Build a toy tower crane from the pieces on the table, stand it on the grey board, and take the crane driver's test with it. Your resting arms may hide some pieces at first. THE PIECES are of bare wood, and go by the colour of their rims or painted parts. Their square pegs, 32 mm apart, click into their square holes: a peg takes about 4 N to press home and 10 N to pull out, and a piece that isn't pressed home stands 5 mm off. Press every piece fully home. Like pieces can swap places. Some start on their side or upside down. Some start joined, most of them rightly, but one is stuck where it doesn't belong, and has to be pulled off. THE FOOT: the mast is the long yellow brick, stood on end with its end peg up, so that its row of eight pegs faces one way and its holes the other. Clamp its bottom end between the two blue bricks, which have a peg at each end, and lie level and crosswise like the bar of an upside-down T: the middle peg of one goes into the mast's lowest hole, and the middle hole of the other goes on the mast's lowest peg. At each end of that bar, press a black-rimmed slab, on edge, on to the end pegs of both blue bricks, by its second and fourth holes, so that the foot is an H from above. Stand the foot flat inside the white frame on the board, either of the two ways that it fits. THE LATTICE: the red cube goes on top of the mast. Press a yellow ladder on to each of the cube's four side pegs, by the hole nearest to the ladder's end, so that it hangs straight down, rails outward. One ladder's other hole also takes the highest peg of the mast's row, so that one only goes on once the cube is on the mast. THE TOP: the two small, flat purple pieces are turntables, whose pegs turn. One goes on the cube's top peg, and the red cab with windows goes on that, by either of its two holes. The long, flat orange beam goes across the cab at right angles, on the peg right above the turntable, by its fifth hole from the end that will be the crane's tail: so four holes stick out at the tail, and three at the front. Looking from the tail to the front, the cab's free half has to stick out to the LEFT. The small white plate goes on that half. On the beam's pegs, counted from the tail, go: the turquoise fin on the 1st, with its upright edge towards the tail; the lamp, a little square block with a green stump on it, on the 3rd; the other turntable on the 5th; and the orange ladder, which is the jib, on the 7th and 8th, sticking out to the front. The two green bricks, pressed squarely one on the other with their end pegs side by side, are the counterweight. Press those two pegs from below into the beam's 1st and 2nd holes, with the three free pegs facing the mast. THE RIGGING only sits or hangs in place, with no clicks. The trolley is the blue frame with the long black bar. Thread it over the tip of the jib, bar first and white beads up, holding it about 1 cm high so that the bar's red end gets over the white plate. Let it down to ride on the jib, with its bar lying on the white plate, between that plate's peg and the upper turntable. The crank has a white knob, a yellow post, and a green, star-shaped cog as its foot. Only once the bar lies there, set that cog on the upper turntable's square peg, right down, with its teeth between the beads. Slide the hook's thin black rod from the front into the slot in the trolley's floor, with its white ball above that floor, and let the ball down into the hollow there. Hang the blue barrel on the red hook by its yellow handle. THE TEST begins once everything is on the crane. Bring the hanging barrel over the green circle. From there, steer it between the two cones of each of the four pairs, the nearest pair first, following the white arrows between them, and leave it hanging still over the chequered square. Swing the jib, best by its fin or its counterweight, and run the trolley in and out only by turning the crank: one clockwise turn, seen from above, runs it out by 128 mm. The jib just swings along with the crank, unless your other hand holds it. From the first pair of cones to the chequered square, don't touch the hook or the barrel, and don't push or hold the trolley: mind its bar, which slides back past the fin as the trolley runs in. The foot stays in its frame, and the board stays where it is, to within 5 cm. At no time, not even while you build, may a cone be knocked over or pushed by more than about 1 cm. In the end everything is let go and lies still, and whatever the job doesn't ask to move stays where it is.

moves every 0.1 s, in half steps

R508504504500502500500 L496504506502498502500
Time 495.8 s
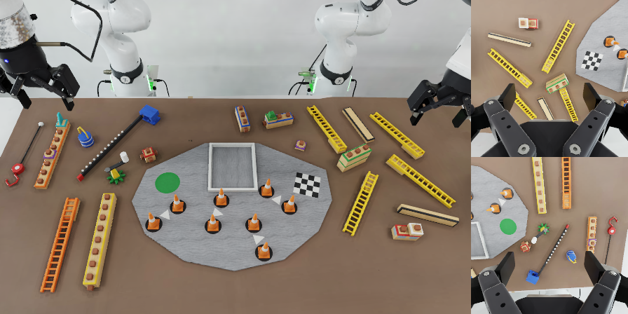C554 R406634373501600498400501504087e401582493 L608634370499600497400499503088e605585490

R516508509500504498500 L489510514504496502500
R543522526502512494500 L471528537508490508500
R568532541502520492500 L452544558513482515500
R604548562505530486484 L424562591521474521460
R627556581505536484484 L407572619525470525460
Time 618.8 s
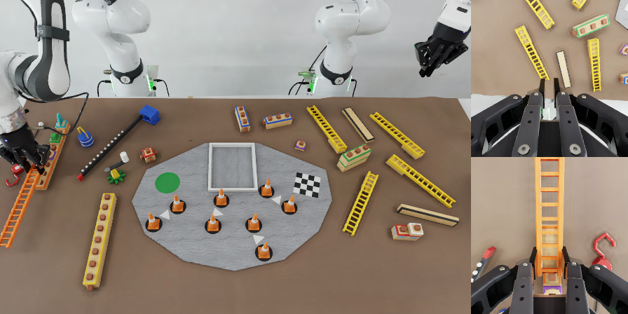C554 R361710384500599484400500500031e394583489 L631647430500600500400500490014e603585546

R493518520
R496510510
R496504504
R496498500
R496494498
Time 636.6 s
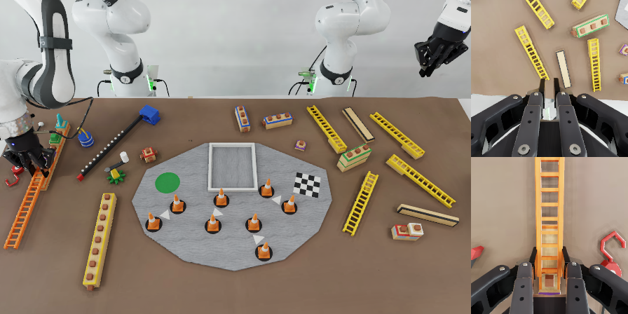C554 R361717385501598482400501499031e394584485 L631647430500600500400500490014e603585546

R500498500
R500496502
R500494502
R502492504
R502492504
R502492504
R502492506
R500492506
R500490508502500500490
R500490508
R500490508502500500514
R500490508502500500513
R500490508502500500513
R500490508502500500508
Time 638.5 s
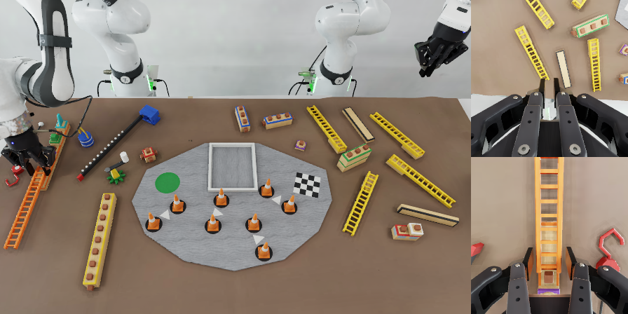C554 R361716386501599483400500498044e394584487 L631647430500600500400500490014e603585546

R502452508
R511438514
R521428521500500500500
R557434532502498500527
R588444541504498500527
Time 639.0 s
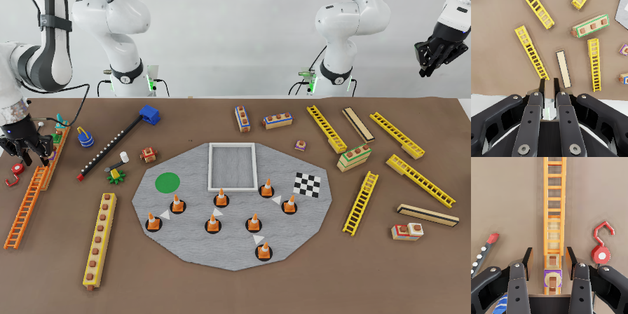C554 R364705389500599485400500498051e395582496 L631647430500600500400500490014e603585546

R632464555508496500526
R662480564510494502514
R681490571512492502500
R689494571512492500500
R689494573512492500500
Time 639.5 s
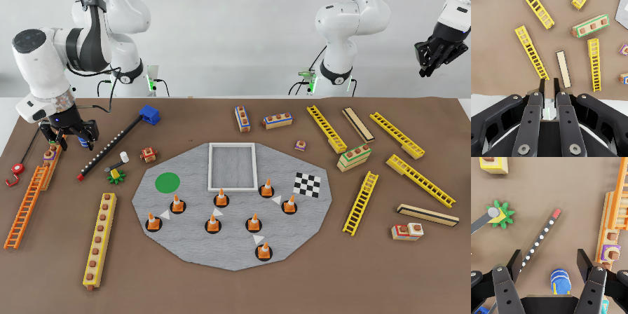C554 R394702400499600494400498494071e399580509 L631647430500600500400500490014e603585546

R685494571512492500500
R683494571512494500500
R685496569512494498500
R687496569512494496500
R692496567514494495500
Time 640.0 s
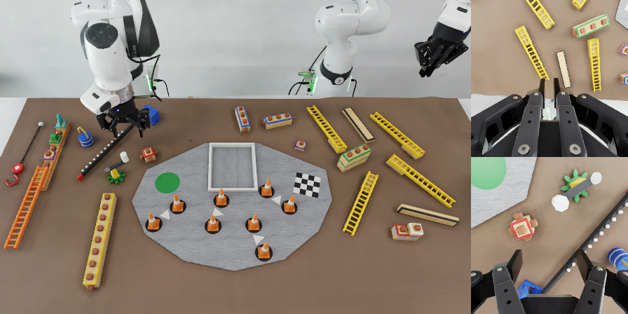C554 R428701413495600502401495489071e402580514 L631647430500600500400500490014e603585546

R694494565516494495500
R698492562516494495500
R702496558518494495500
R706504556520494493500
R706510554524496493500
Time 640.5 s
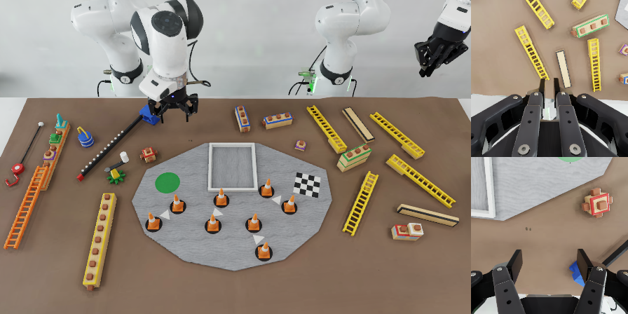C554 R462697426493599508401494484071e406580512 L631647430500600500400500490014e603585546

R706512552524496493500
R686514545524496493500
R671514541522496493500
R629514531520498495500
R595514522518500495500
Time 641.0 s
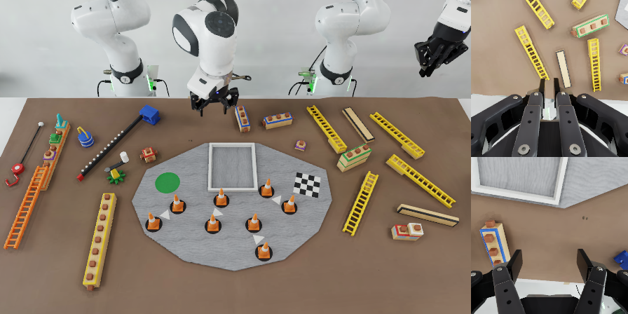C554 R489698434493599516402496481071e413582500 L631647430500600500400500490014e603585546

R564512512514502495500
R544510508510502494500
R534508507508502494500
R530508509508500494500
R528508511508500494500
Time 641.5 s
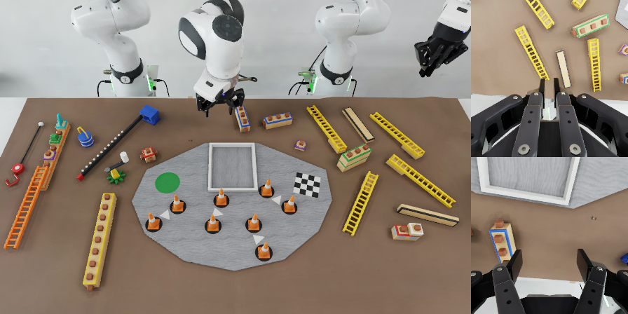C554 R492698434493598518402496481071e415583496 L631647430500600500400500490014e603585546

R528508511508500494500
R526508509506500494500
R518506505504500496500
R510504500
R504502496
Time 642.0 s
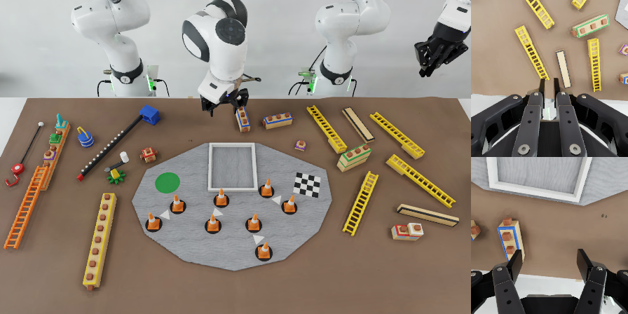C554 R495699436495598521402499481071e416583495 L631647430500600500400500490014e603585546

hold
hold
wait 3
R508500504
R516502507502498500500
R545512520504498500500
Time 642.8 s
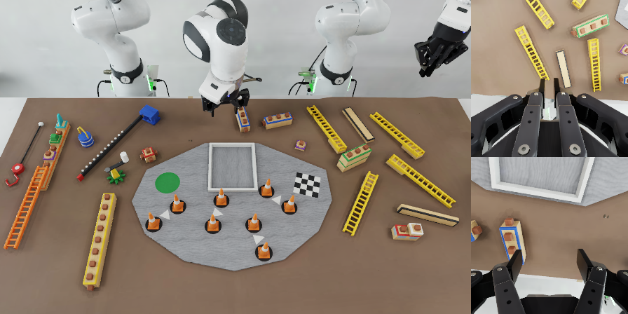C554 R497699436495598521402499481071e417584493 L631647430500600500400500490014e603585546

R573520529506496500500
R591540538508498500500
R600556544510500500500
R579572537508500502500
R555578528
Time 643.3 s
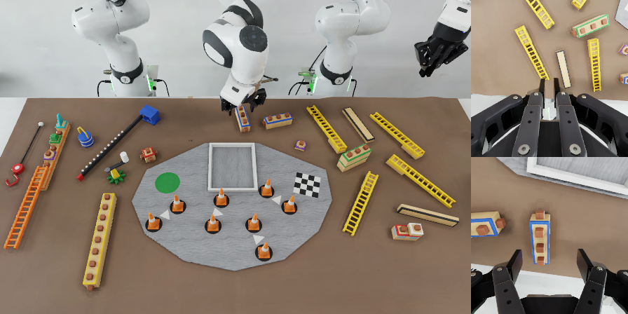C554 R511706445496596526403502477071e423587487 L631647430500600500400500490014e603585546

R529572515
R512562506
R502546502
R498538502494502504500
R496530502494502504500
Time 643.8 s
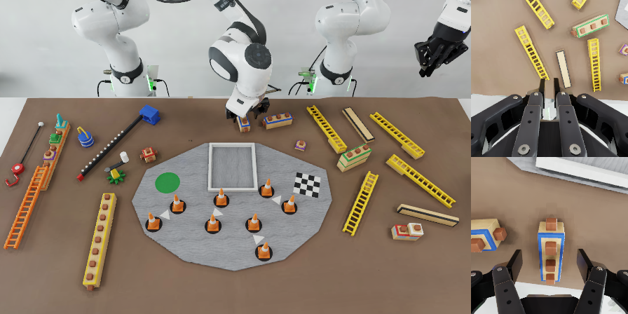C554 R514717447496596529402502478071e427591481 L631647430500600500400500490014e603585546

R494528504494502504500
R494522502494502504500
R494518500494500504500
R494512498492500504472
R494508498492500504472
